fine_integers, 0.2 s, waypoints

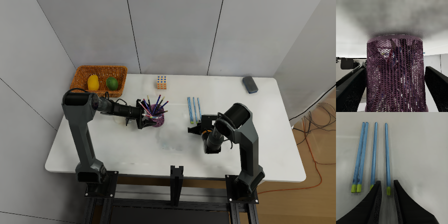R 314 -155 18, 82 6 -57, 8 -100 1, 18. L 326 99 53, 13 -86 -49, 99 16 -2, 84. Camera -191 -8 916, 53 3 -85, 3 -100 -1
31421,-15496,1781,-27525,-1110,-14484,1760,32632,9878,5292,14170,16920,-8478,8417

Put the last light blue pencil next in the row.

31543,-15425,1731,-27458,-1131,-14595,1826,32658,9865,5352,14174,16899,-8487,7784
